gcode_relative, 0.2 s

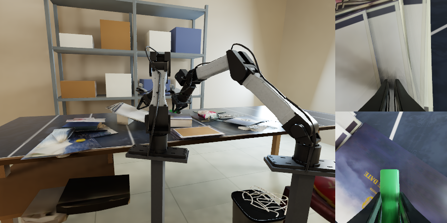R 425 235 88, 43 46 -78, 74 -68 0, 23. L 443 453 88, -11 75 -65, 99 5 -11, 10. Camera -602 85 275, 97 18 -19, 19 -98 1

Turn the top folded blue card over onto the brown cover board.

T1 G91 G1 X0.0 Y0.0 Z0.0 A0.0 B0.0 C0.0 S11.7
T2 G91 G1 X-2.6 Y-0.3 Z-0.1 A0.3 B-0.3 C0.6 S24.5
